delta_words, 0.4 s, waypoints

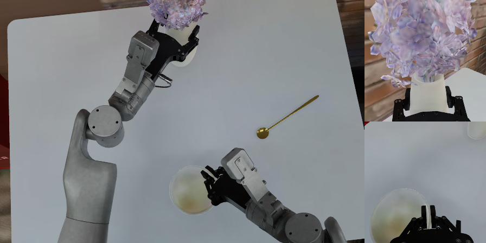R 55 939 127, -61 60 52, 70 10 70, 7. L -4 834 410, 52 8 85, 85 0 -52, 58. Camera 1010, 0 97 25, 100 0 0

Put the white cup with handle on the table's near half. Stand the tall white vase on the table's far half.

R right 1 down 9 near 1 tipaway 0 close 7 L right 2 down 8 near 1 tipaway 0 open 13
